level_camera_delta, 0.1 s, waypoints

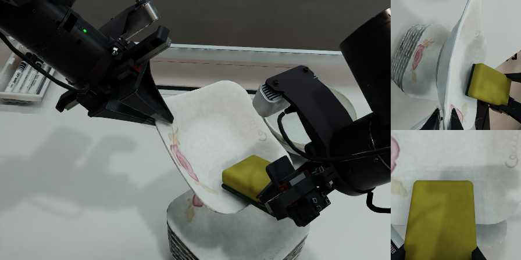R 93 384 268, -46 84 28, 75 20 63, 47. L -40 352 344, 67 74 -5, 73 -66 -18, 9. Camera 609, 0 74 68, 100 0 0

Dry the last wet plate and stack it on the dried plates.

R523492472495498498455 L498501501501498502491
